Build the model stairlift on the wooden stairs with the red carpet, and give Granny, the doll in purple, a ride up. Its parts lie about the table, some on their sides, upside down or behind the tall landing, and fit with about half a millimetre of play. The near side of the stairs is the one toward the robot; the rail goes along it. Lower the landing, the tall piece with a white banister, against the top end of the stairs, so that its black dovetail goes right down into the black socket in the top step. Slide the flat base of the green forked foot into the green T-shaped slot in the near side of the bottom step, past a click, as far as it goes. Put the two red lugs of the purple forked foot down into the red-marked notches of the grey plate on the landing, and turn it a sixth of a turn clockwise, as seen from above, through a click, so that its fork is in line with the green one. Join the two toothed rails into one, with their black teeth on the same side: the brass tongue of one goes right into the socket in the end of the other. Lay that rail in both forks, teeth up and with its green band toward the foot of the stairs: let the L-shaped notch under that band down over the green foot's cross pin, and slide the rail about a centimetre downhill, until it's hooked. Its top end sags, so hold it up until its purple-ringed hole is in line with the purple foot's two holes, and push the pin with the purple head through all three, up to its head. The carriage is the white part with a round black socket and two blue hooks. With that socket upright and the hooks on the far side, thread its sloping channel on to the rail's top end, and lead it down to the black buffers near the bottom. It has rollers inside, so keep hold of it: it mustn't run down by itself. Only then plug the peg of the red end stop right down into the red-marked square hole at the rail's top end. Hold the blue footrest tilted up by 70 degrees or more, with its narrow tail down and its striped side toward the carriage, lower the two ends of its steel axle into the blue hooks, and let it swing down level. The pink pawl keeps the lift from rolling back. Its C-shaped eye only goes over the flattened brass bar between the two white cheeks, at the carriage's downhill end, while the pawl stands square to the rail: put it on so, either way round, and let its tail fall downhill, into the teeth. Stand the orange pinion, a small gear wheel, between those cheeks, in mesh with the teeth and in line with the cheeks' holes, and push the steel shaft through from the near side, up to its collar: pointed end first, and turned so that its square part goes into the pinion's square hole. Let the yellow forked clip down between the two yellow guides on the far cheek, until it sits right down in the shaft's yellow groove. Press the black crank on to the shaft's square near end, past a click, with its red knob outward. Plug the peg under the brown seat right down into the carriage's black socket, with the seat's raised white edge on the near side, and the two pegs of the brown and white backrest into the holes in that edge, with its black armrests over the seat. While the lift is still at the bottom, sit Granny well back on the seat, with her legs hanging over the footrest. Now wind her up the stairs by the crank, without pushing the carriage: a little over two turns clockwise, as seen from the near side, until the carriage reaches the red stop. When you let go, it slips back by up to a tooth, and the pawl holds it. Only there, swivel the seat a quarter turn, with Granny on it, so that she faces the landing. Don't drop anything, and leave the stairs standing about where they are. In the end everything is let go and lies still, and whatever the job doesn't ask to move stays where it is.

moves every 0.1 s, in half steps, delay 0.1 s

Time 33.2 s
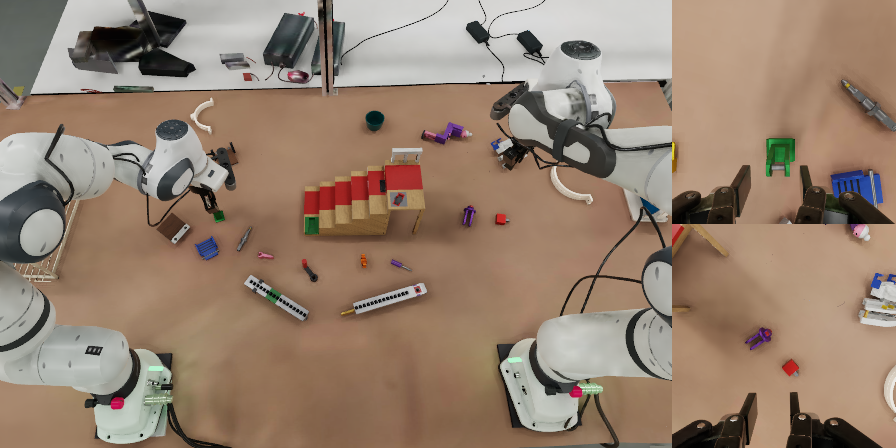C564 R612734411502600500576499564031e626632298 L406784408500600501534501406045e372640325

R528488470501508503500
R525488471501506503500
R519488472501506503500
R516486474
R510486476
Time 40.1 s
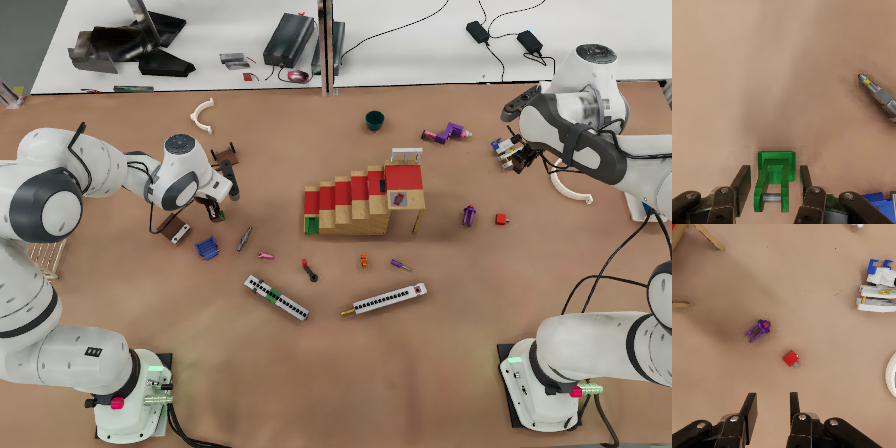C564 R615733407500600500579500561031e626632293 L406797408500600500535500406045e372646334

hold
hold
L502500501500500500460
L502500501500500500460
L502500501500500500460
L502500501500500500471
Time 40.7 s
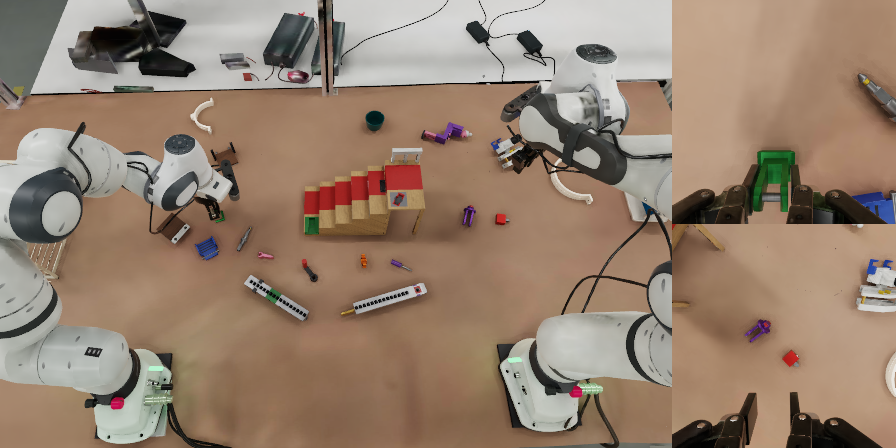C564 R615733407500600500579500561031e626632293 L406797408500600500535500406024e372646334

L502500501500500500476
L502500501500500500476
L502500501500500500476
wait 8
L499494502
L499488502
L499480502
L499472502
L497466501
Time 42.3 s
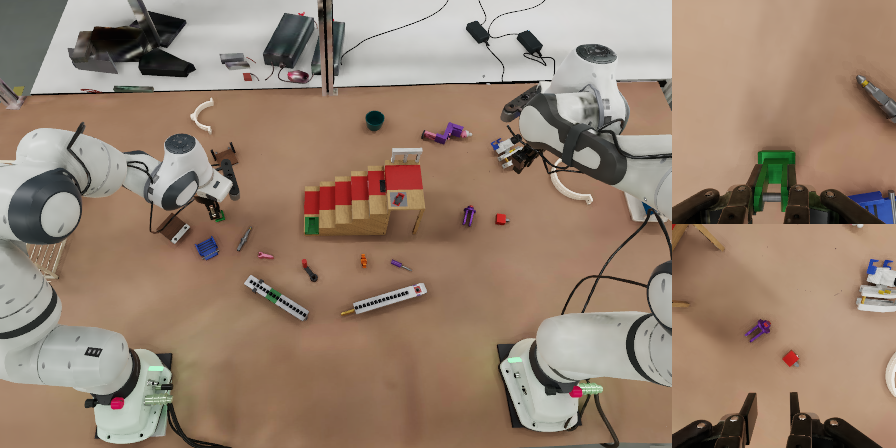C564 R615733407500600500579500561031e626632293 L406796408499600500535501406024e372645333

L498462499
L498458499
L498456496
L508456491
L520458486
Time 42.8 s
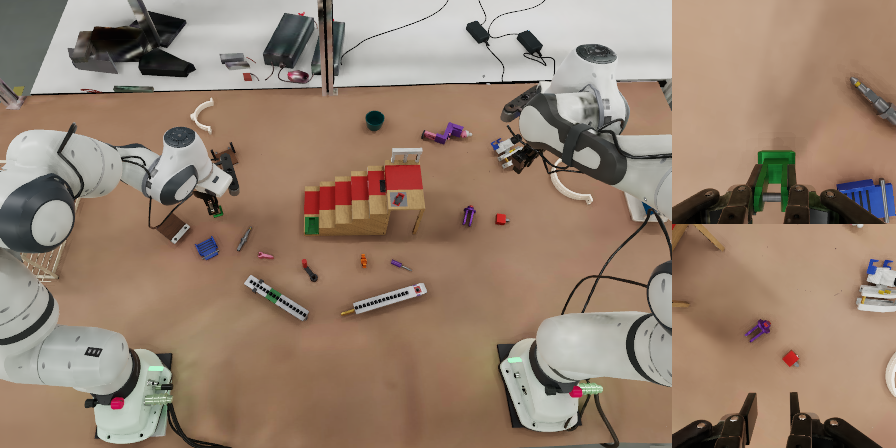C564 R615733407500600500579500561031e626632293 L406788408498600501535502406024e373642329

L546470474498504496490
L566482465498508496490
L557494467498506496490
L565502462498506496490
L571504461498506496490
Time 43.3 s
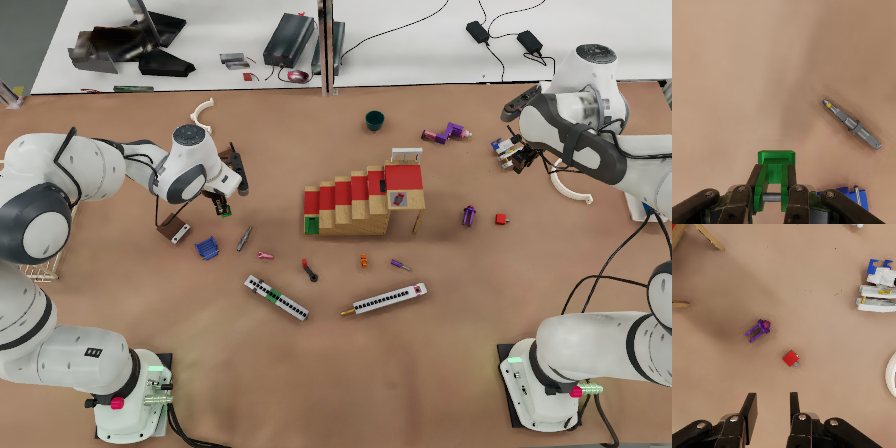C564 R615733407500600500579500561031e626632293 L416784404498600501531502405024e374641325

L572506462498508496490
L580508460498510496490
L584510462497510498490
L581512463497510498490
L585516465498512499490
